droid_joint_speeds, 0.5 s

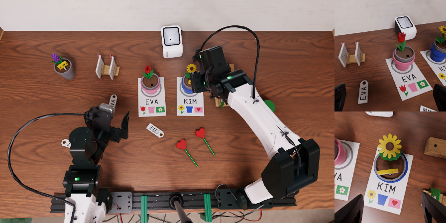R joints 22 99 82 -42 4 8, 410 -97 191, 50 13 -86, 23 -97 -2, 59. L joints -1 37 22 -7 16 5, 281 197 215, 89 -28 -36, -30 -95 1, 91. Camera 32 51 926, 33 -3 -94, -2 -100 3

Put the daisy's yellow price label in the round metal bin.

[-0.01, 0.09, -0.01, 0.05, -0.03, 0.00, 0.35, 0.13, -0.06, -0.01, -0.03, 0.15, 0.05, 0.00]
